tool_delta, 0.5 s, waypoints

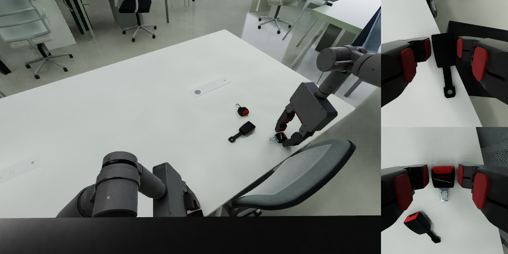R 468 742 524, -4 100 6, 15 7 -99, 72. L 24 734 151, 35 94 -2, 10 -6 -99, 67. Base. Head 0 52. Camera 765, 0 79 62, 100 0 0

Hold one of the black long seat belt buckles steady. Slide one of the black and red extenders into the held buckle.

R499501501500500500462 L501500500501499499464 B500500500
